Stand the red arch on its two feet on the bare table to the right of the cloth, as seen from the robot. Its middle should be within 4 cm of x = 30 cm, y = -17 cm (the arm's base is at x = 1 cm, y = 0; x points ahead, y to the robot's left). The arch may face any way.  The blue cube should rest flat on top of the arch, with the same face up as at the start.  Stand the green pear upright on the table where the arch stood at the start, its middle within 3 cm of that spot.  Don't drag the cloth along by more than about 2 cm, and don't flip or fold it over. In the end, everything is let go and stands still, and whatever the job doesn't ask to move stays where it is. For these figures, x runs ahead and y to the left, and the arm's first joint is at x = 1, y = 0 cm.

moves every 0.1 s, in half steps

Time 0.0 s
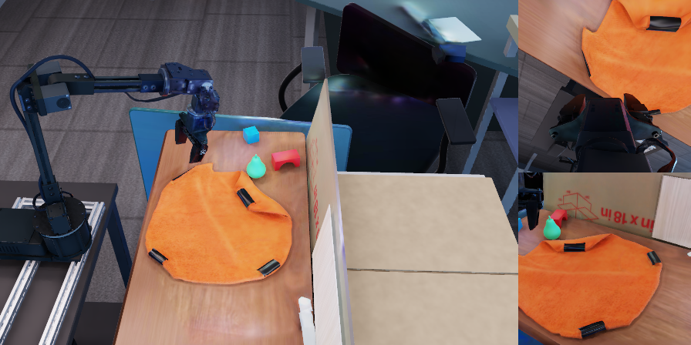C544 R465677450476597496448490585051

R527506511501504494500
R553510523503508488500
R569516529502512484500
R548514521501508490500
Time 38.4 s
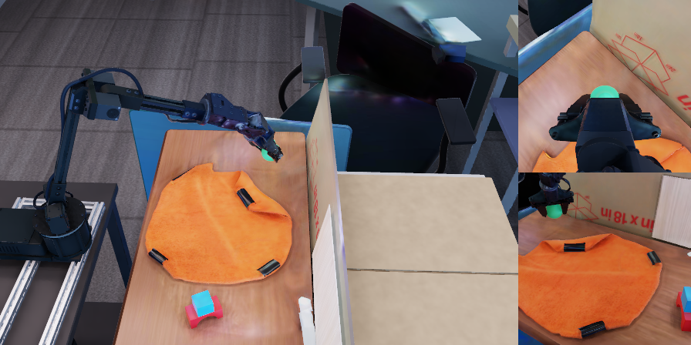C544 R509692466540584537431501572037

R526514519496498504490
R530520519499500506490
R532516521
R522514516
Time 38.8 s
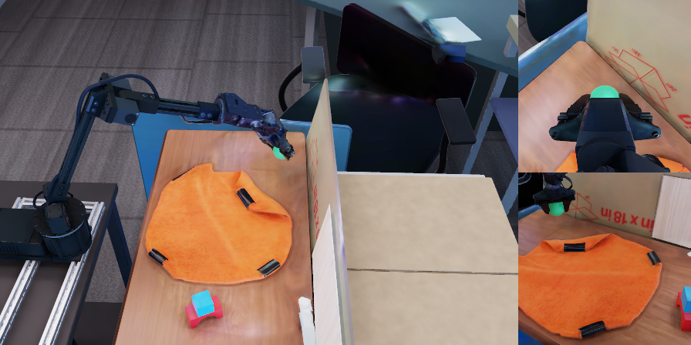C544 R515694469539585537431500572037

R511520509
R505524506
R502522504
R502518504
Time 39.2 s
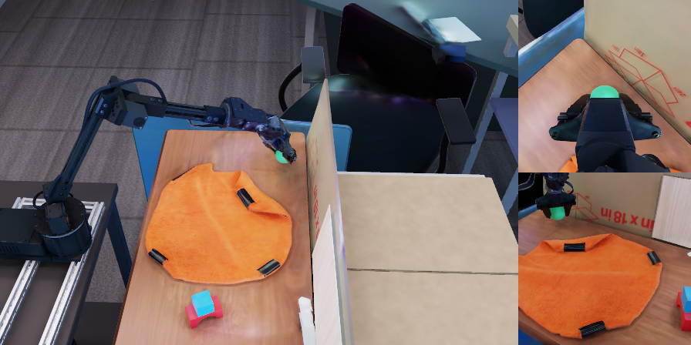C544 R516698470536586536431499572037

R502516504
R503514506
R503514506
R504510502
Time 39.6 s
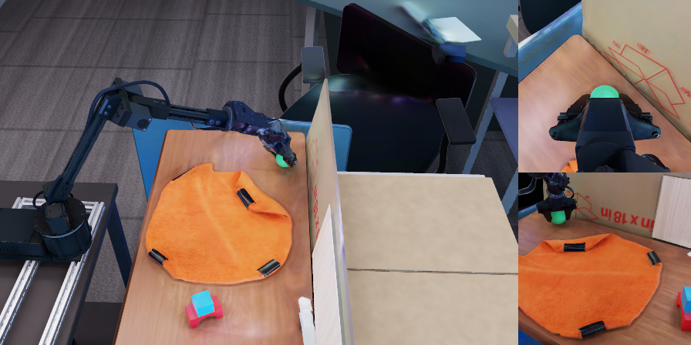C544 R516701470536586536431499572037

R502504502
hold
hold
R502498502
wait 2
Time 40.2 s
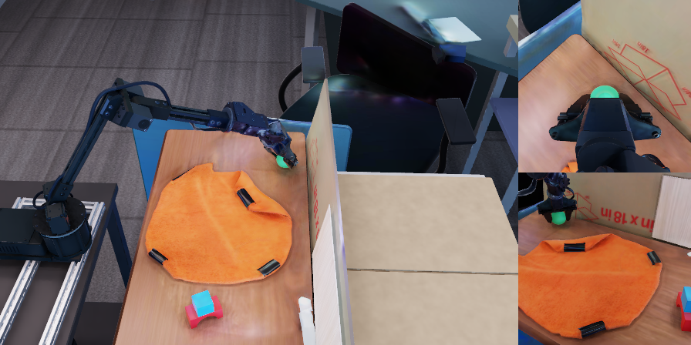C544 R516701470536586536431499572037

hold
hold
R502498500500500500515
R500500500498498500515
R498502500500500500511
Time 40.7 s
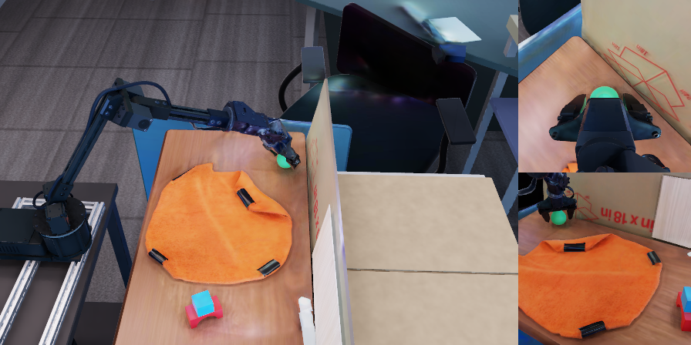C544 R517701470536586536431499572050

R498502500
hold
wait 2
R480460480
R462420460
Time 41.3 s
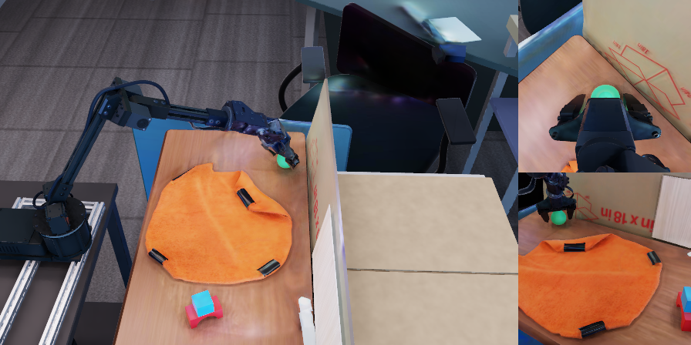C544 R515699470536586536430499572051

R459384454
R467368453
R482414466
R494464481
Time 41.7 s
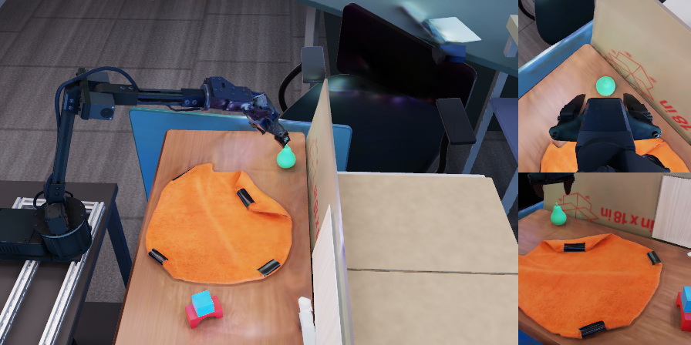C544 R510679464538584538429500571051

R495494490
R495500492
R497502492
R497502492
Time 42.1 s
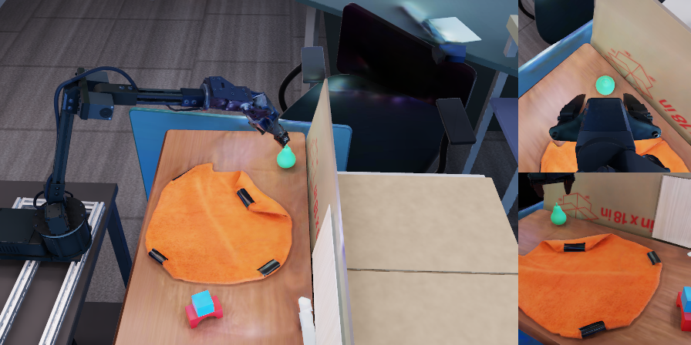C544 R510679464538585537429500571051

R497502494
R498502496
R500500496
hold
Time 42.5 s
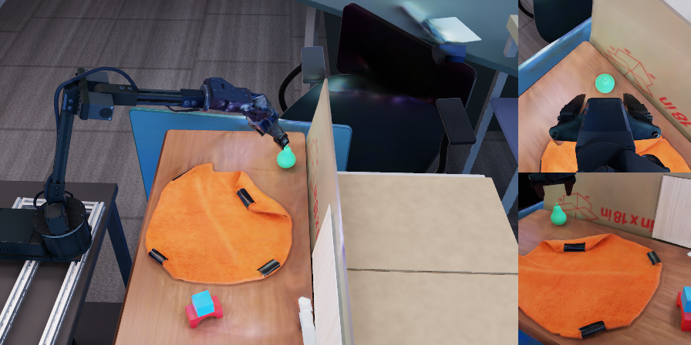C544 R509680463537585537430500571051

hold
hold
hold
hold
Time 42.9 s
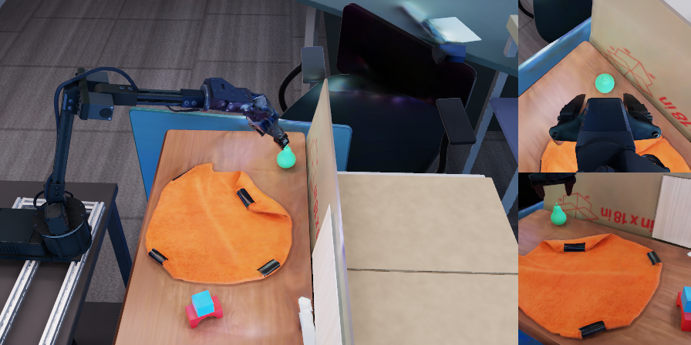C544 R509680463537585537430500571051

hold
hold
hold
hold
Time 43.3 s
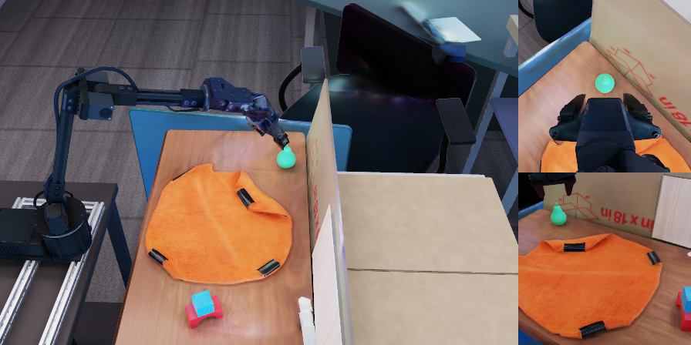C544 R509680463537585537430500571051

hold
hold
hold
hold
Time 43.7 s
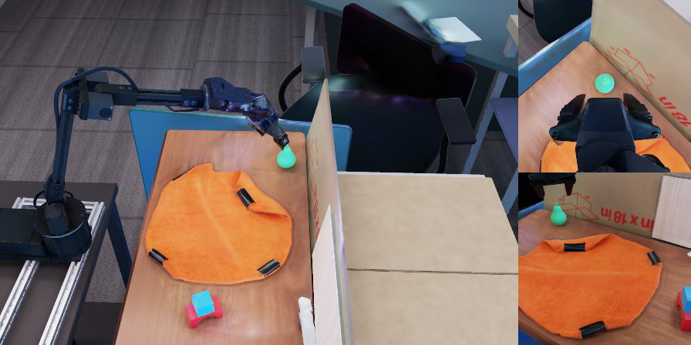C544 R509680463537585537430500571051

done
